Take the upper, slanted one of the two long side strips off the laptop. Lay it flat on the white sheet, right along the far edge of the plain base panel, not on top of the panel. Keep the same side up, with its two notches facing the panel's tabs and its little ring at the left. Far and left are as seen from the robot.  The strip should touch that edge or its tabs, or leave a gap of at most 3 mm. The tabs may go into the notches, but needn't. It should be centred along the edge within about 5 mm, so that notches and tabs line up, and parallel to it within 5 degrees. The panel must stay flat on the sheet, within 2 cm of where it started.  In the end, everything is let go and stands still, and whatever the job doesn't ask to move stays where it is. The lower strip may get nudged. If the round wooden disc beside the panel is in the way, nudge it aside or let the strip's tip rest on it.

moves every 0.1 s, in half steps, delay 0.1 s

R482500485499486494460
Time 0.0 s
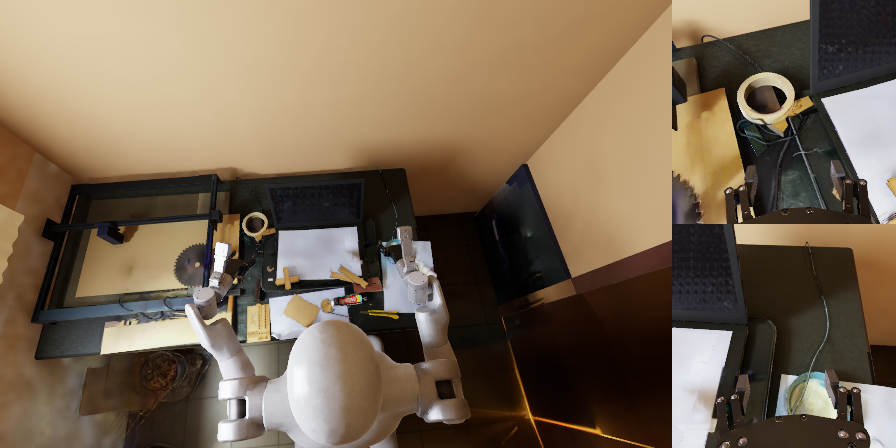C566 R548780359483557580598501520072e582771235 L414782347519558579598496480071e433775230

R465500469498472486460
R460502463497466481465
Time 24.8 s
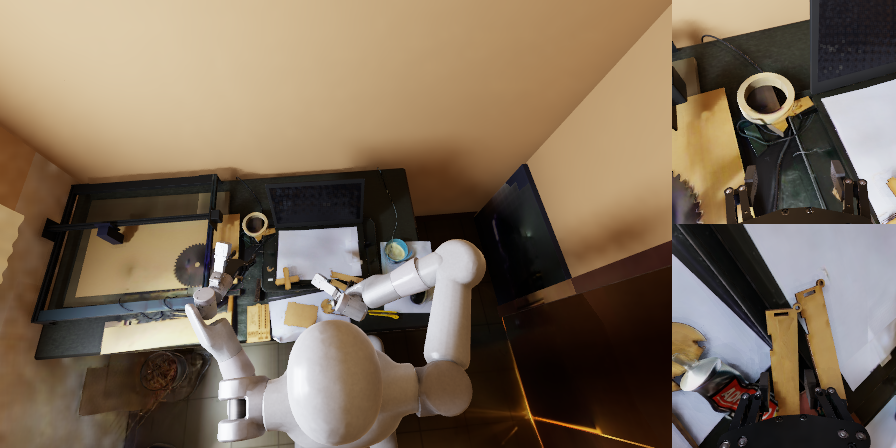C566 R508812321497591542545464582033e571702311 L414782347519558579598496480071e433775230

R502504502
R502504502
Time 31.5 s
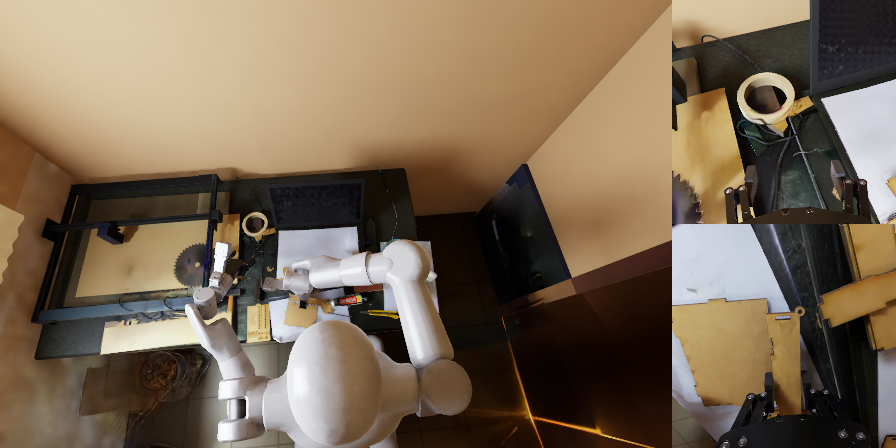C566 R470812310500600497518503598024e538705311 L414782347519558579598496480071e433775230

R492508501
R494508499500498500500
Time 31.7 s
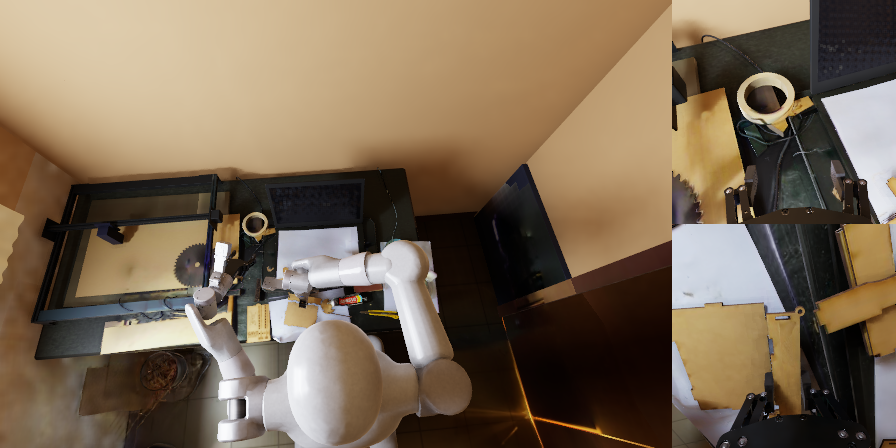C566 R469812311500600497518503598024e538706310 L414782347519558579598496480071e433775230

R493510503500496500500
R494510501
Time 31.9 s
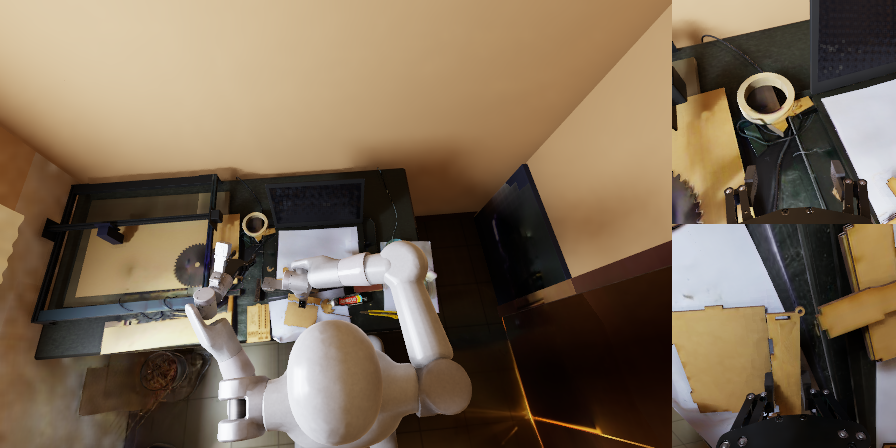C566 R468813311500600498517503599024e537706310 L414782347519558579598496480071e433775230

R494512499
R496514499
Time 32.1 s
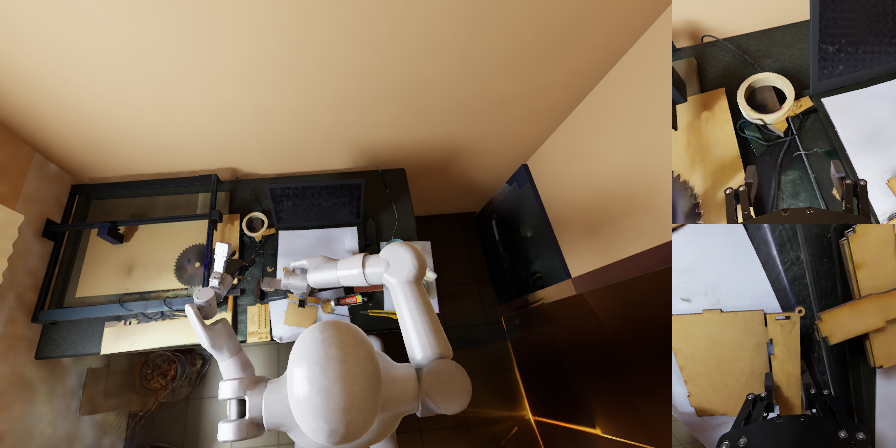C566 R468814311500600497516503599024e536707310 L414782347519558579598496480071e433775230

R496510499
R496506499
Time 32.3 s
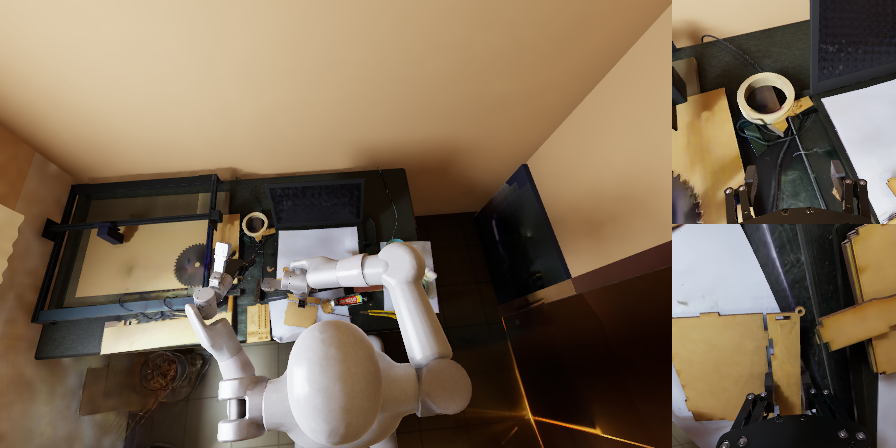C566 R468815311500600497516503599024e536708310 L414782347519558579598496480071e433775230

R496506501
R498504500
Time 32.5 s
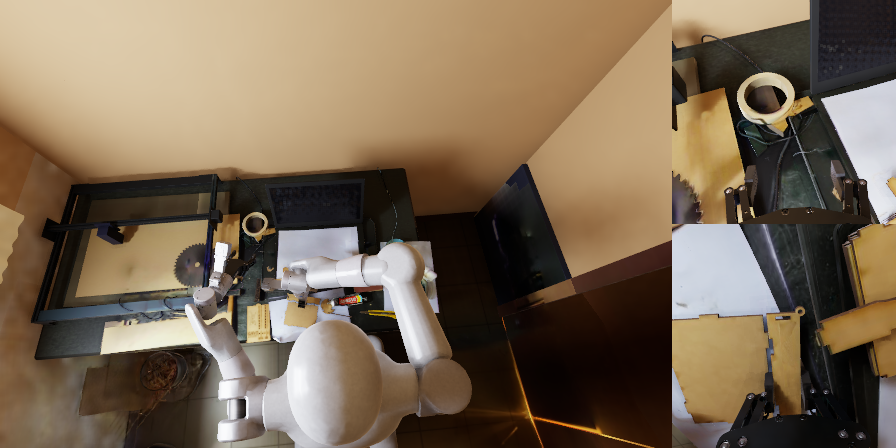C566 R468816311500600497516503599024e536708310 L414782347519558579598496480071e433775230

hold
hold
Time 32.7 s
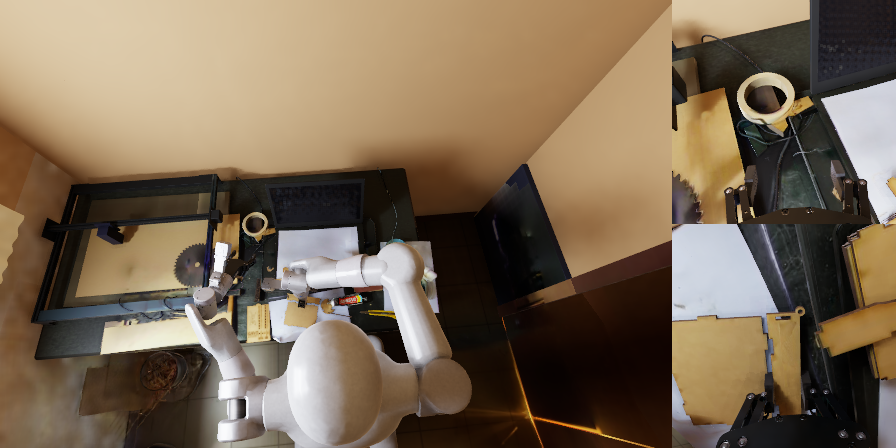C566 R467816312500600497516503599024e535708310 L414782347519558579598496480071e433775230

hold
hold
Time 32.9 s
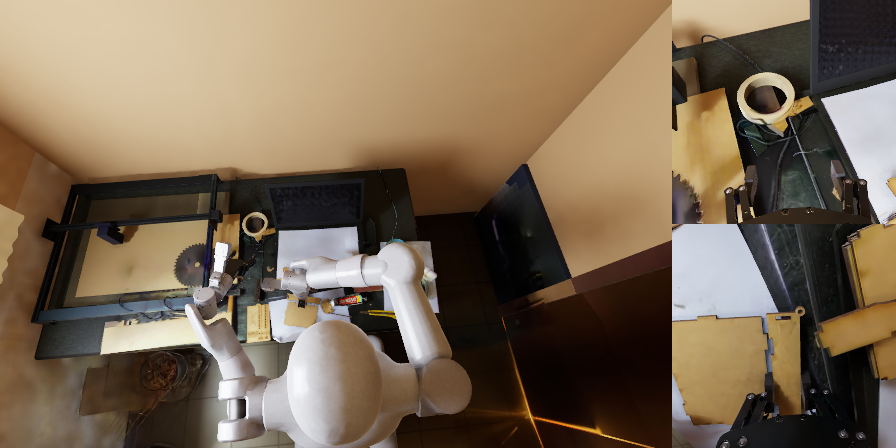C566 R467816312500600497516503599024e535708310 L414782347519558579598496480071e433775230

hold
hold
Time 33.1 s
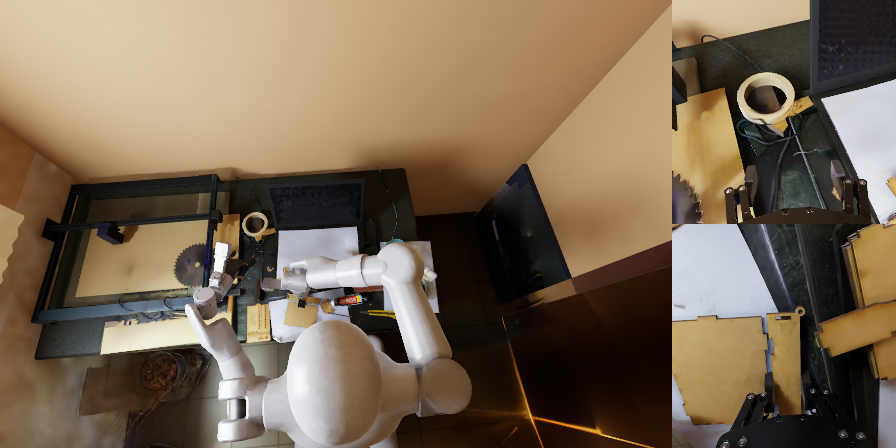C566 R467816312500600497516503599024e535708310 L414782347519558579598496480071e433775230

hold
hold
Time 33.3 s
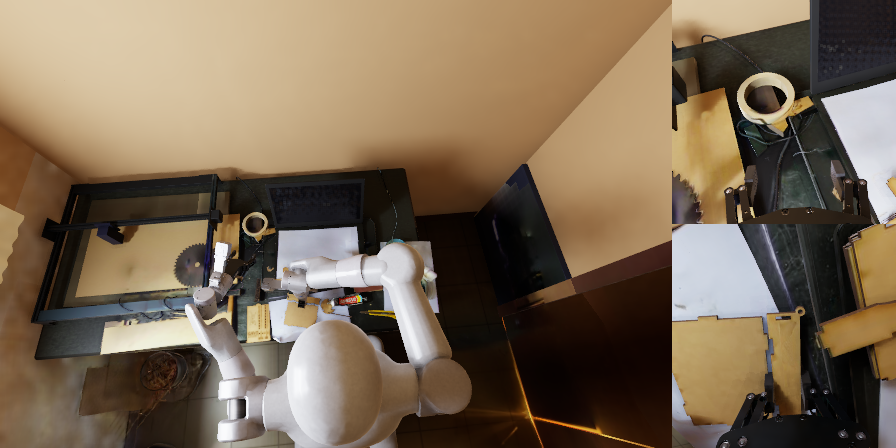C566 R467816311500600497516503599024e535708310 L414782347519558579598496480071e433775230

hold
hold
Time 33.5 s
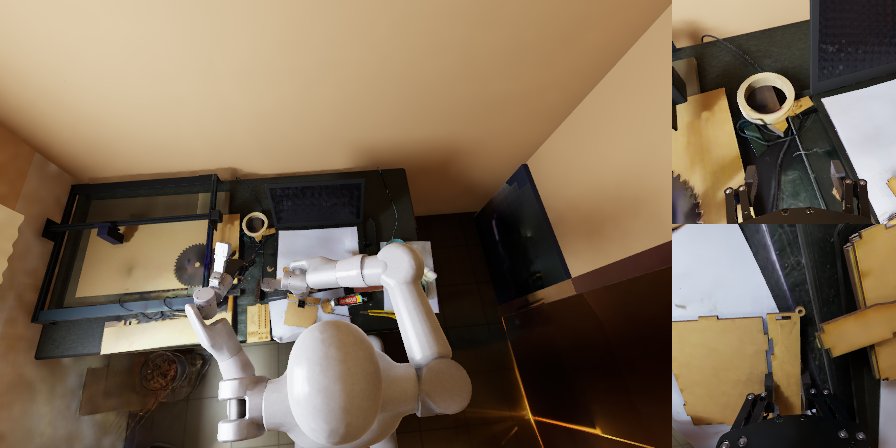C566 R467816311500600497516503599024e535708310 L414782347519558579598496480071e433775230

hold
hold
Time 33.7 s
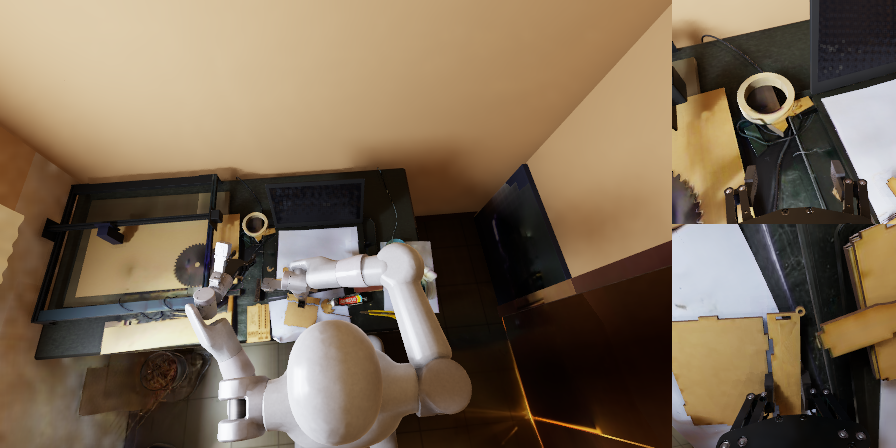C566 R467816311500600497516503599024e535708310 L414782347519558579598496480071e433775230

hold
R500502500
R502504498
R502504500
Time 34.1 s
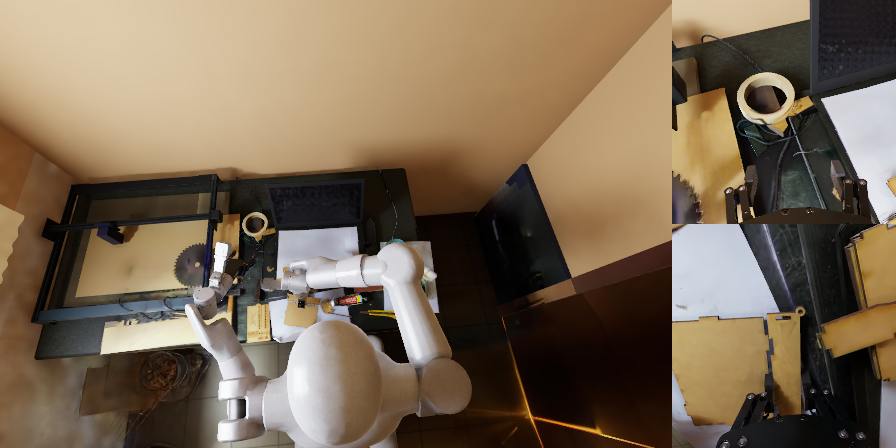C566 R467816311500600497516503599024e535709310 L414782347519558579598496480071e433775230

hold
hold
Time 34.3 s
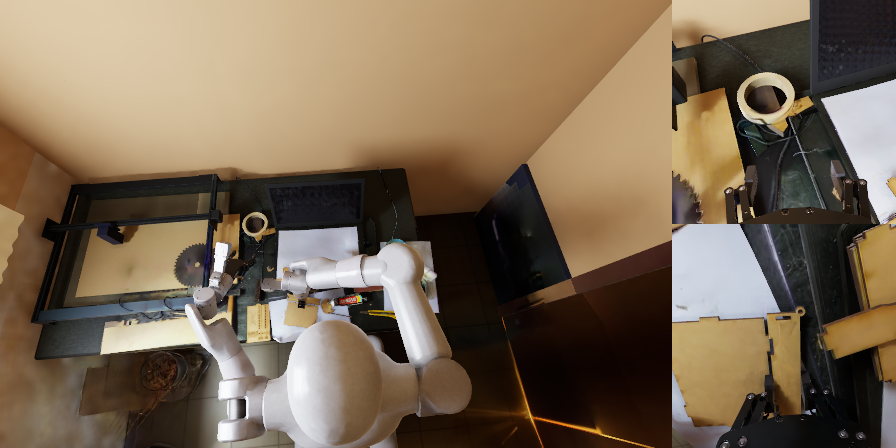C566 R467817311500600497516503599024e535709310 L414782347519558579598496480071e433775230

hold
hold
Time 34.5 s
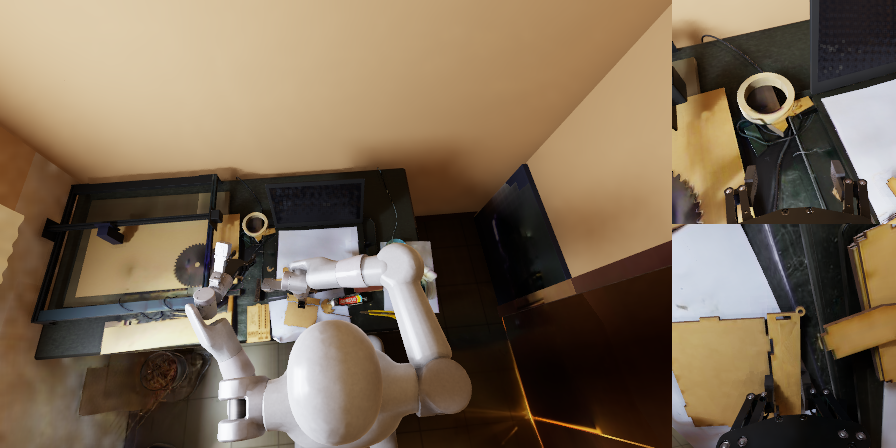C566 R467817311500600497516503599024e535709310 L414782347519558579598496480071e433775230

hold
hold
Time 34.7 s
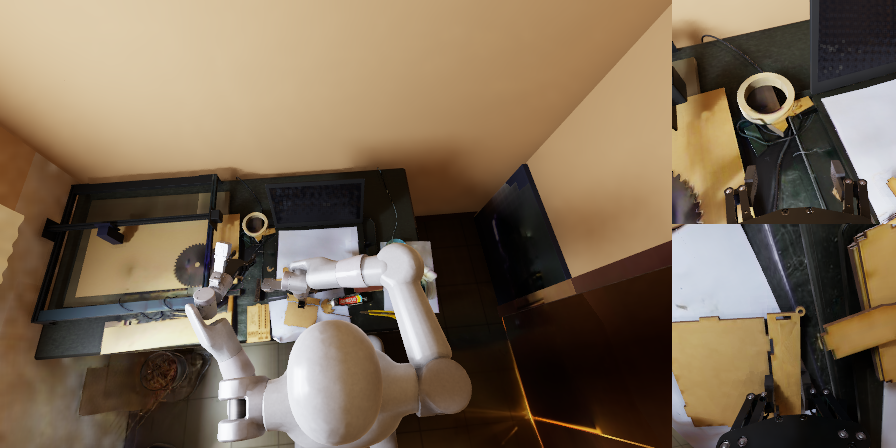C566 R467817311500600497516503599024e535709310 L414782347519558579598496480071e433775230

hold
hold
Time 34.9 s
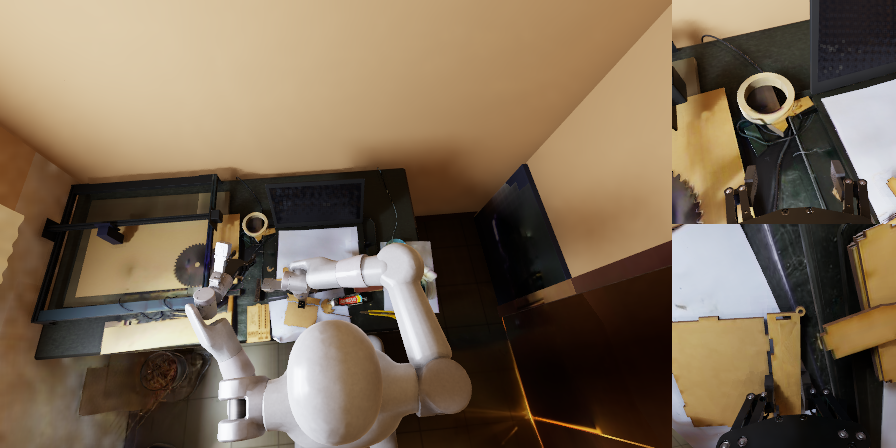C566 R467817311500600497516503599024e535709310 L414782347519558579598496480071e433775230

hold
hold
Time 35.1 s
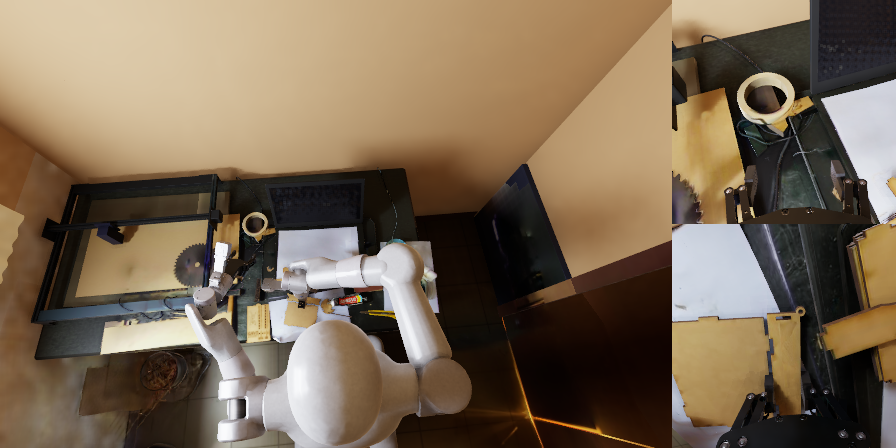C566 R467817311500600497516503599024e535709310 L414782347519558579598496480071e433775230

hold
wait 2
R500500500500500500514
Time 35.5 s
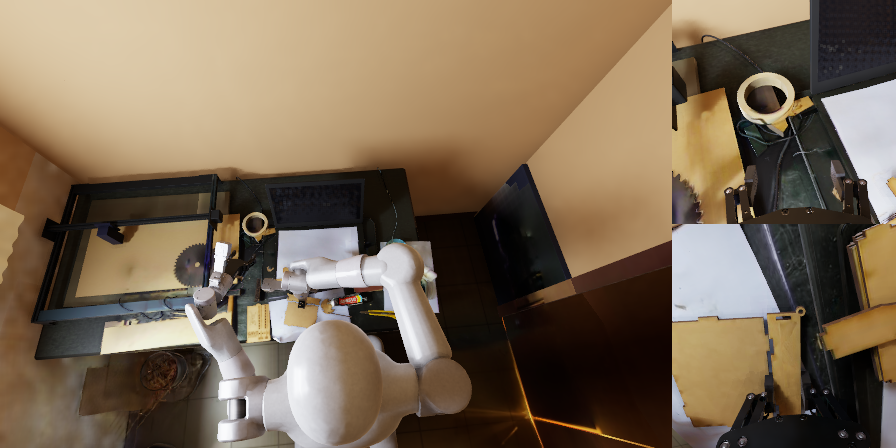C566 R467817311500600497516503599024e535709310 L414782347519558579598496480071e433775230

R500498500500500500508
R500496498500500500505
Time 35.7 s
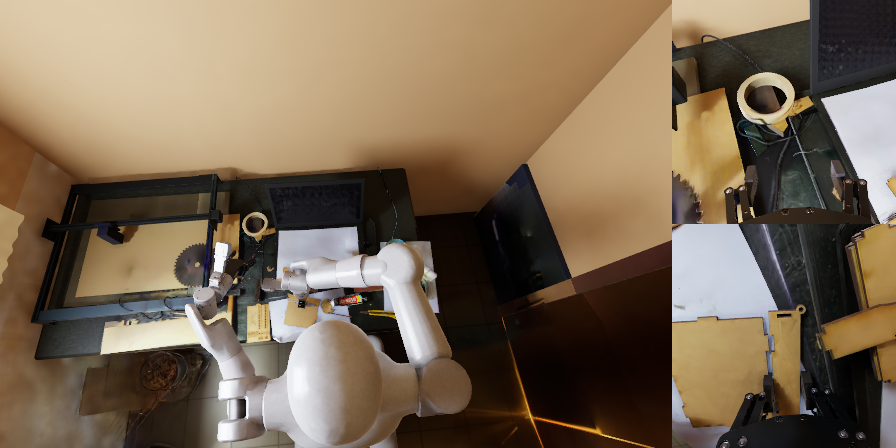C566 R467817311500600497516503599030e535709310 L414782347519558579598496480071e433775230

R500494498
R501474496
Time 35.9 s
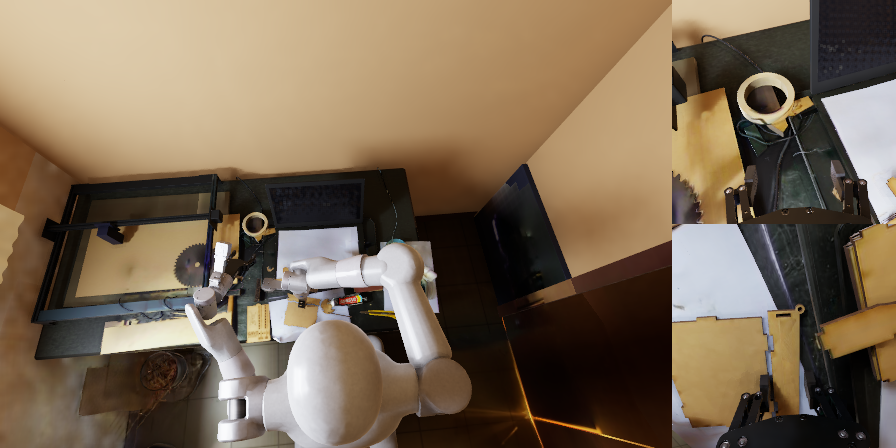C566 R468817311500600498516502599033e536708310 L414782347519558579598496480071e433775230

R503456496
R504446499
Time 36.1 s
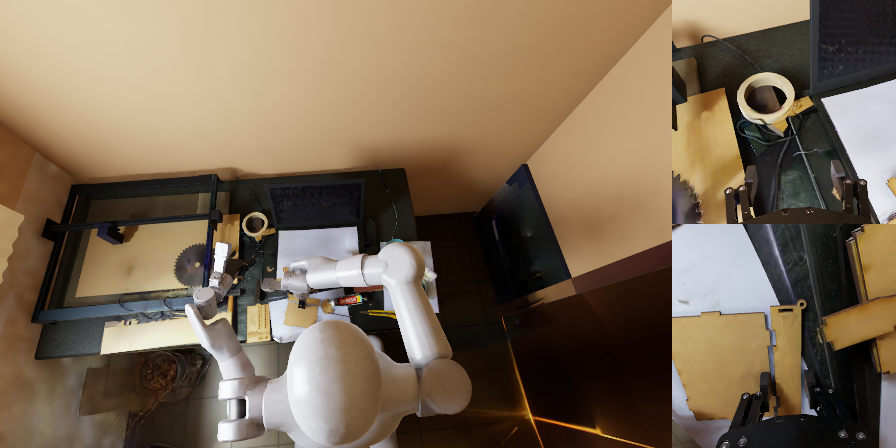C566 R468815311500600497516503599033e536708310 L414782347519558579598496480071e433775230

R506446499
R509448497
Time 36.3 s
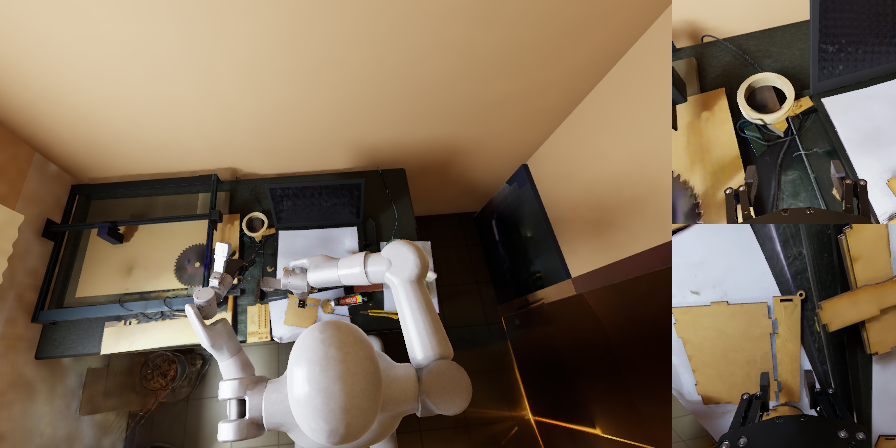C566 R469809310500600497516503599033e538704311 L414782347519558579598496480071e433775230

R511448498
R508468499e508462499
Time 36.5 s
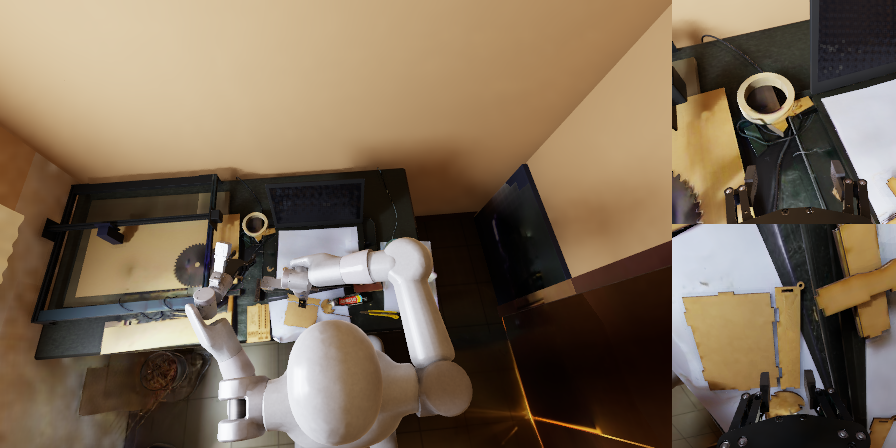C566 R470804310500600497516503599033e539700311 L414782347519558579598496480071e433775230

R502486502e500476498
R502496500
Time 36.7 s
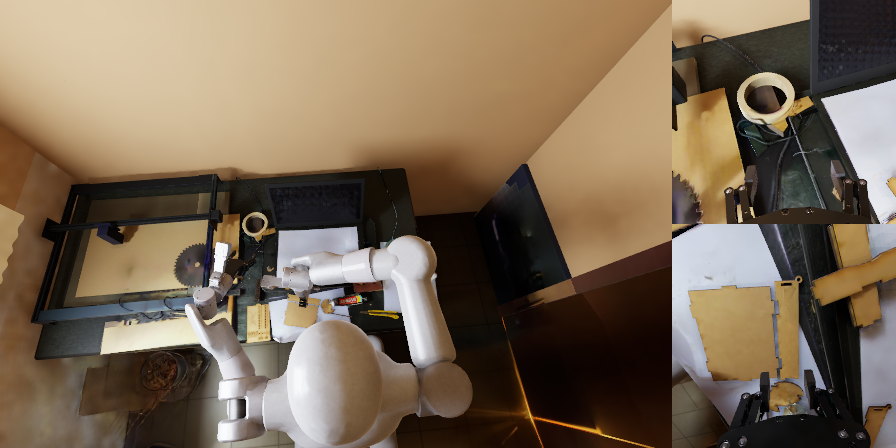C566 R470802310500600497516503599033e540697311 L414782347519558579598496480071e433775230

R499498496
R499498496
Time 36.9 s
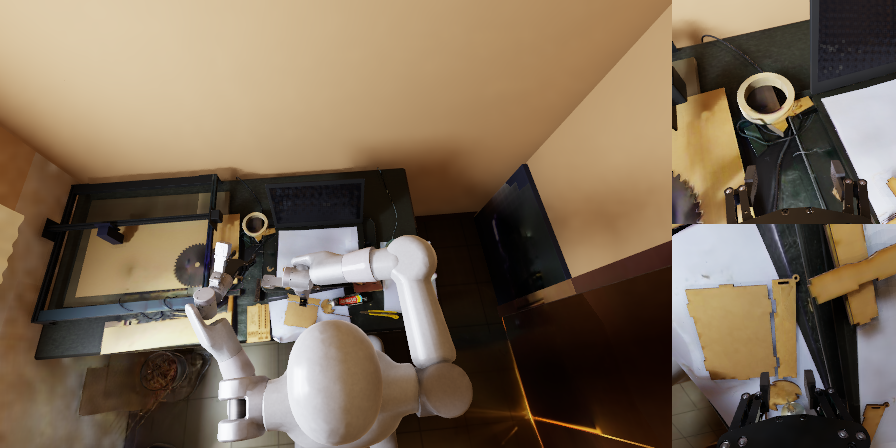C566 R471801310500600498516502599033e540696311 L414782347519558579598496480071e433775230

hold
hold
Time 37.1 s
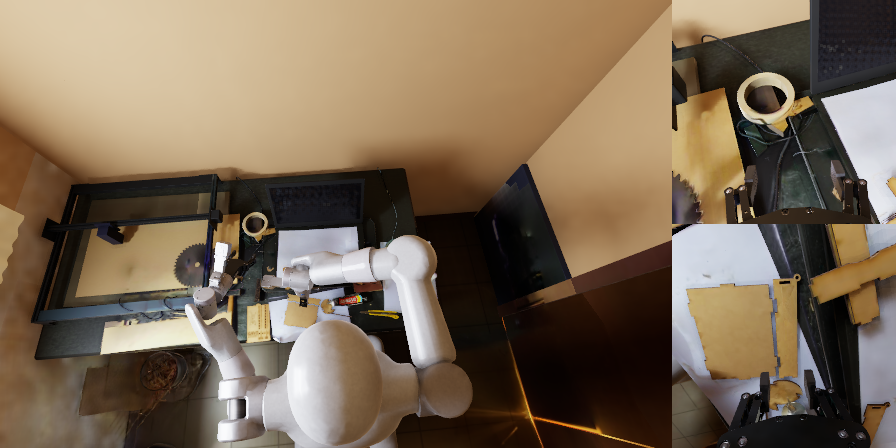C566 R471801310500600497516503599033e540696311 L414782347519558579598496480071e433775230

hold
hold
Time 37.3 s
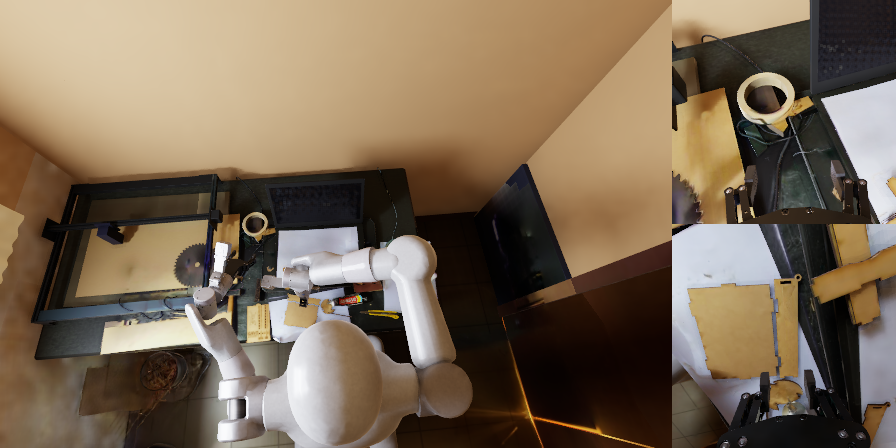C566 R471801310500600497516503599033e540696311 L414782347519558579598496480071e433775230

hold
hold
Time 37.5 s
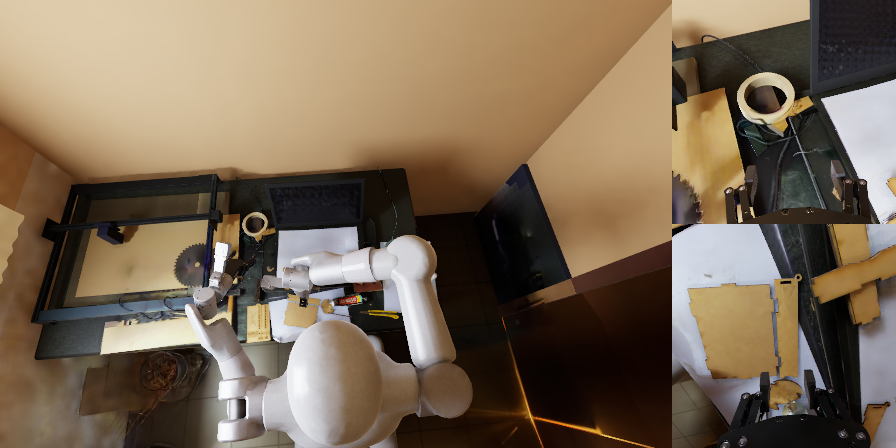C566 R471801310500600497516503599033e540696311 L414782347519558579598496480071e433775230

hold
hold
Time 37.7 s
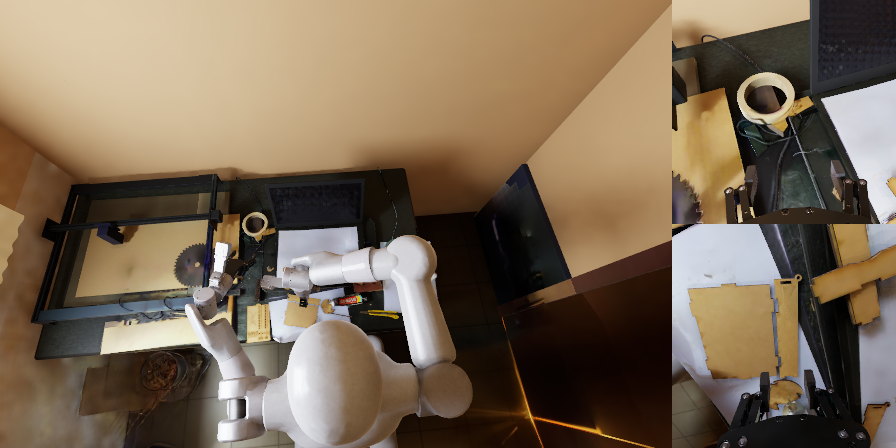C566 R470801310500600497516503599033e540696311 L414782347519558579598496480071e433775230

hold
hold
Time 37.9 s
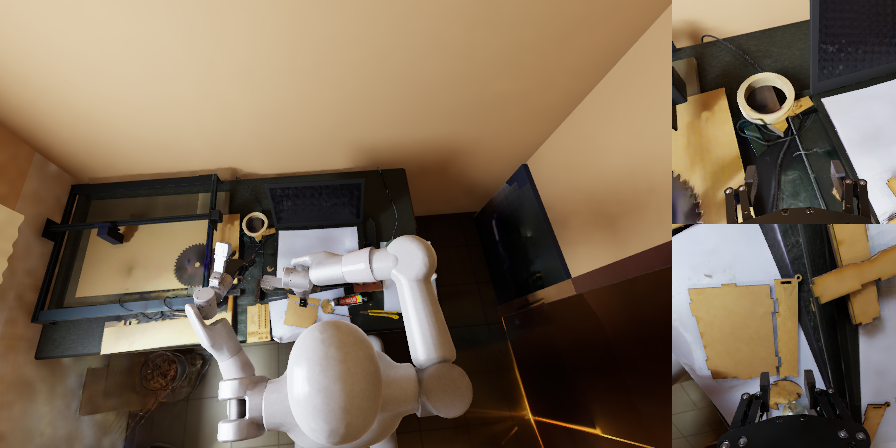C566 R470801310500600497516503599033e540696311 L414782347519558579598496480071e433775230

hold
hold
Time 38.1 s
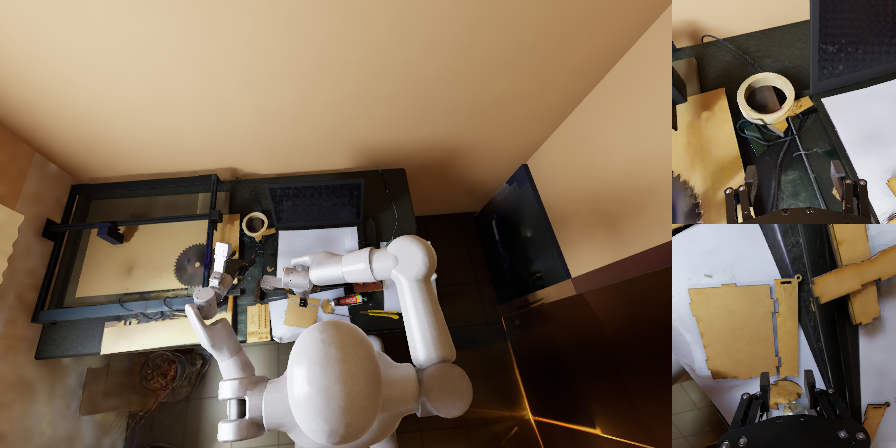C566 R470801310500600497516503599033e540696311 L414782347519558579598496480071e433775230

hold
hold
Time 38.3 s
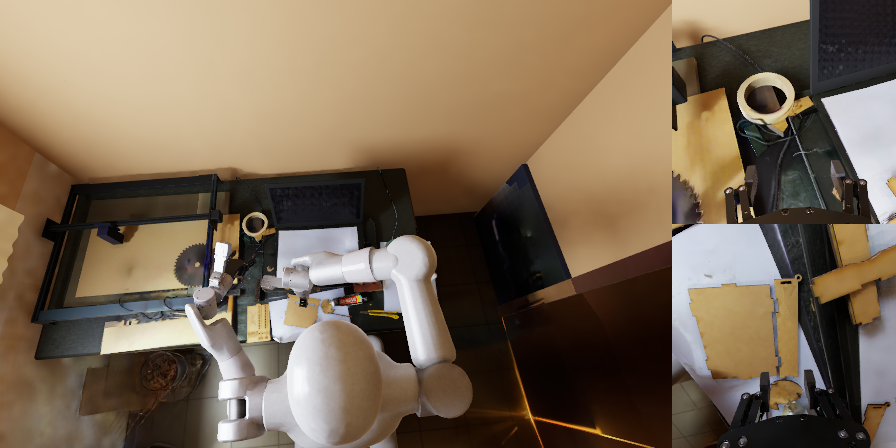C566 R470801310500600497516503599033e540696311 L414782347519558579598496480071e433775230

done
